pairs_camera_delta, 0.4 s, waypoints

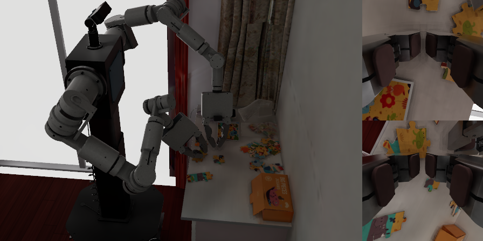R 107 160 1986, 55 49 68, 71 -71 -6, 22. L 181 131 2050, 1 97 26, -100 3 -7, 22. Camera 1284, 0 -83 -56

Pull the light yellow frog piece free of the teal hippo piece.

R: position x=-2 y=+3 z=+0 rotation rx=-0.3 ry=-0.1 rz=+0.2 grip=+2 | L: position x=+0 y=+0 z=-2 rotation rx=+0.1 ry=+0.2 rz=+0.2 grip=+1
